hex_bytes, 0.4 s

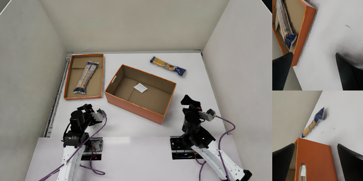R 311 780 381, 43 10 90, 47 82 -32, 85. L -296 873 367, 20 48 86, 42 75 -52, 85. Camera 933, 0 86 51, 100 0 0

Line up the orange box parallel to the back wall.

7CA7778007AE73471064A8047628667D57CC748000
